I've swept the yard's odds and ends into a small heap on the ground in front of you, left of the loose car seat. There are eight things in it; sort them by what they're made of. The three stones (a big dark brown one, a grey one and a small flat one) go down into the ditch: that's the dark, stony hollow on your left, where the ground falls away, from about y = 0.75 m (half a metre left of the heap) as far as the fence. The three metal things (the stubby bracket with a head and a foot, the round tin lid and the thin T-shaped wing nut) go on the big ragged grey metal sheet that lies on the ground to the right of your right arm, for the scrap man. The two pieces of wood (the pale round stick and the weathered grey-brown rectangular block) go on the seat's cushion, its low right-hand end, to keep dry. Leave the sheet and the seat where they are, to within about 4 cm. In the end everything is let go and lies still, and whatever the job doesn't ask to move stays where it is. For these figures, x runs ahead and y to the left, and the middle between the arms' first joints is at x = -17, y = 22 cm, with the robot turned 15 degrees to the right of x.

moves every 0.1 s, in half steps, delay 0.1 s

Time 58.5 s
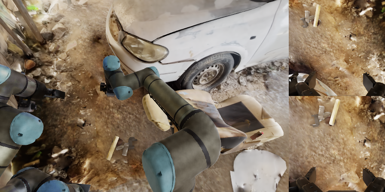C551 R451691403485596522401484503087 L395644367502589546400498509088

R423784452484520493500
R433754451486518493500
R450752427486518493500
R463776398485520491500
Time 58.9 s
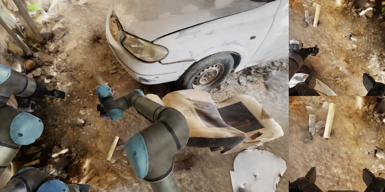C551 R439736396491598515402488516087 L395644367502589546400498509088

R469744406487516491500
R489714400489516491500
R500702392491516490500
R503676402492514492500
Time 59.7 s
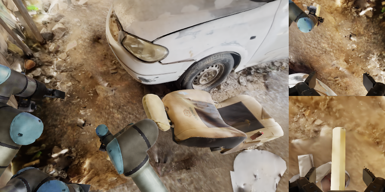C551 R436801365502600505405500532087 L395644367502589546400498509088

hold
hold
hold
R500510500500500500468
R500518502500500500468
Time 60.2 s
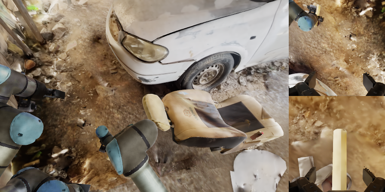C551 R436802364502600505406500533087 L395644367502589546400498509088

R500522502500500500469
R502520502500500500484
R502518502
R502516502
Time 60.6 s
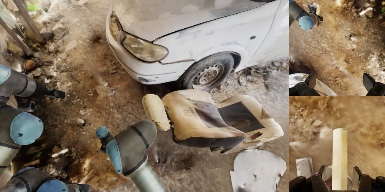C551 R436806364502600505406500533056 L395644367502589546400498509088

R500514502
R500514502
R500512504
R502512502
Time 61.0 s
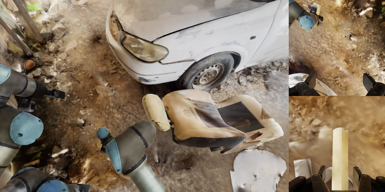C551 R436809364502600505406500533056 L395644367502589546400498509088

R502510502
R502510502
R500508502
R500508502
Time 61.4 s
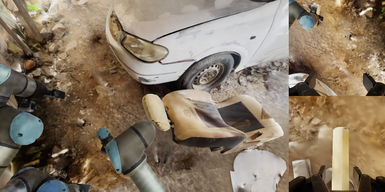C551 R436810365502600505406500533056 L395644367502589546400498509088

R500506502
R500506502
R500506502
R502506502
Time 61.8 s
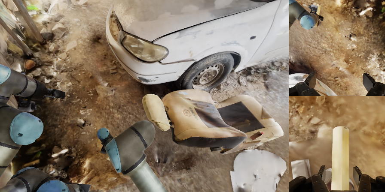C551 R436811365502600505406500533056 L395644367502589546400498509088

R502506502
R502506502
R500506500
R500506502
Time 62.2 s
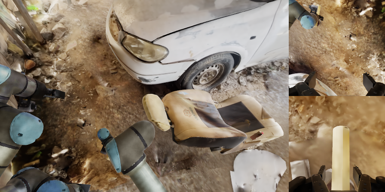C551 R437812365502600505406500533056 L395644367502589546400498509088

R500506502
R500506500
R500504500
R500502502500500500460
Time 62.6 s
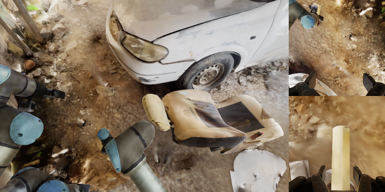C551 R436813365502600505406500533056 L395644367502589546400498509088

R500502502500500500460
R500500500500500500460
R502502500500500500460
R502500500500500500465
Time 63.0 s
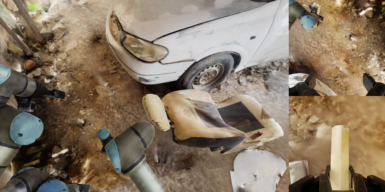C551 R436813365502600505406500533035 L395644367502589546400498509088

R502500500500500500466
R502500500500500500466
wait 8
R502478500
R502456500
R504422498
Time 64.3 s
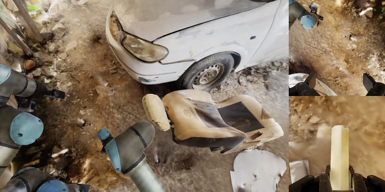C551 R437812365502600505406500533034 L395644367502589546400498509088

R506406494
R521394479
R534394464500502500490
R553402445500506500490
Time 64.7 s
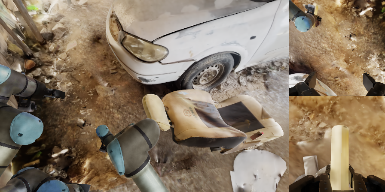C551 R439796362502600505406500533034 L395644367502589546400498509088

R563408435500508500490
R570414428500508500490
R570414428500508502490
R570414428500508502490
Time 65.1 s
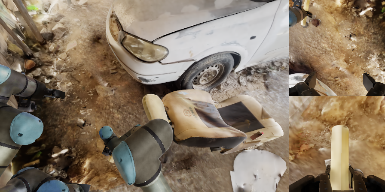C551 R451779350503600504407501537034 L395644367502589546400498509088

R568414426500508502490
R570414426502508500490
R570416426502508500490
R575414432500508500490
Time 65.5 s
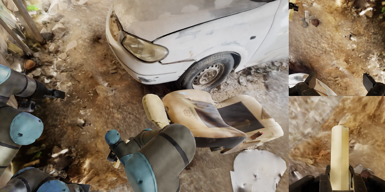C551 R463764336502600505409500542034 L395644367502589546400498509088

R577412438500508500490
R581408446500508500490
R581408448500508500490
R586406457500508500490
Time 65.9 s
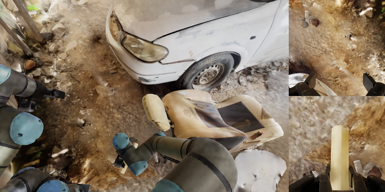C551 R478748325503600504411500546034 L395644367502589546400498509088

R586408463500508500490
R591406473496510498490
R591406479490514495490
R596406489486518493490
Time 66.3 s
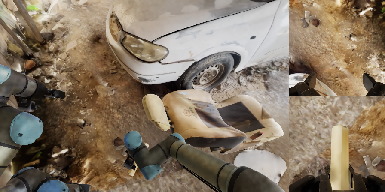C551 R494731318504600502414502551034 L395644367502589546400498509088

R594406497485518491490
R594406505485518491490
R595406511483518491490
R595408519484520493490
